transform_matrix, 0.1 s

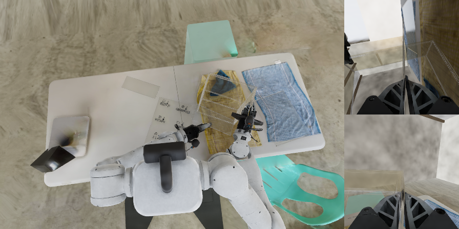R 336 -437 307, 90 -43 3, -43 -90 2, 3. L 278 -247 155, 35 -92 -17, 10 22 -97, 2. Camera -31 -19 1291, 32 -2 -95, -9 -100 -1
right matrix: -0.025 -0.426 0.904 0.336 0.030 -0.904 -0.426 -0.437 0.999 0.017 0.035 0.307; gripper: 0.003
left matrix: -0.930 0.102 0.354 0.278 -0.326 0.215 -0.920 -0.247 -0.170 -0.971 -0.167 0.155; gripper: 0.002

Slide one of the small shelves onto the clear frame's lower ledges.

right matrix: -0.026 -0.425 0.905 0.336 0.031 -0.905 -0.424 -0.437 0.999 0.017 0.037 0.307; gripper: 0.000
left matrix: -0.930 0.104 0.353 0.275 -0.325 0.218 -0.920 -0.255 -0.172 -0.970 -0.169 0.155; gripper: 0.000
